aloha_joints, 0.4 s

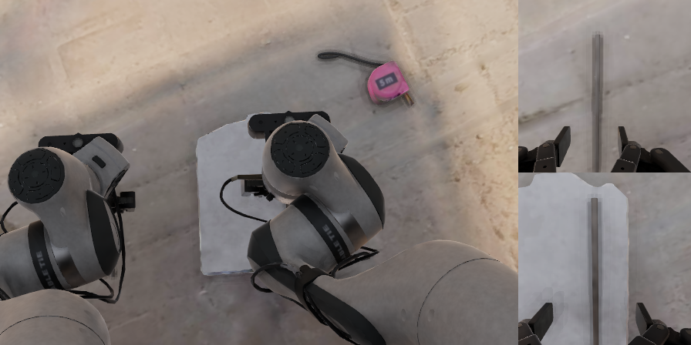R joints 1 15 21 -133 -10 147 35, 484 -40 93, 0 0 -100, -12 -99 0, 89. L joints -13 17 16 -135 -9 150 17, 508 276 72, 0 1 -100, -12 -99 -1, 55. Camera 351 31 1180, 16 -3 -99, -17 -99 0
[-0.223, 0.289, 0.284, -2.357, -0.150, 2.626, 0.291, 0.62, 0.010, 0.270, 0.362, -2.317, -0.169, 2.560, 0.610, 1.00]

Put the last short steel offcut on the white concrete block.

[-0.193, 0.371, 0.248, -2.342, -0.204, 2.692, 0.341, 0.62, -0.031, 0.202, 0.374, -2.293, -0.115, 2.471, 0.507, 1.00]
